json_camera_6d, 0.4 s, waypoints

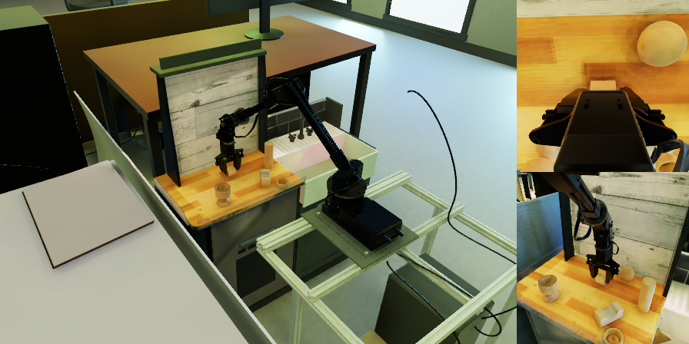R -92 -13 1330, 0 82 57, 84 -31 45, 40. Camera 766, 0 -83 -56
{"arm": {"position": [-0.092, -0.013, 1.330], "rotation": [-0.548, -0.475, 0.689, 0.837, -0.309, 0.452], "gripper": 0.040}}

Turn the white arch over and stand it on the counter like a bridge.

{"arm": {"position": [-0.085, -0.031, 1.318], "rotation": [-0.483, -0.467, 0.741, 0.876, -0.271, 0.400], "gripper": 0.042}}
